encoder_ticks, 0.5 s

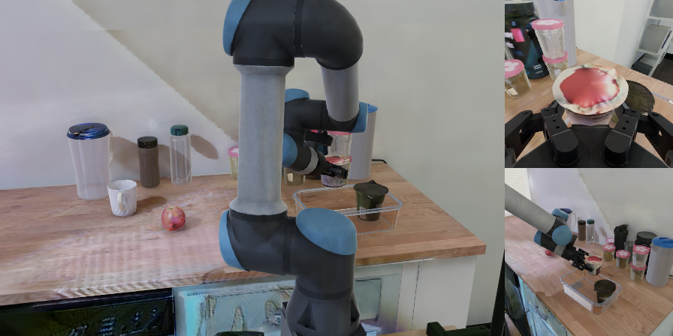R joints -205 -82 121 -9 112 192, 480 -181 142, 56 -68 -47, -77 -64 0, 70. Camera -929 338 710, 92 -19 -35, -20 -98 0
-288,1119,3425,1947,3320,4237,70

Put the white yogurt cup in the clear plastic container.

-320,1090,3474,1924,3292,4219,30
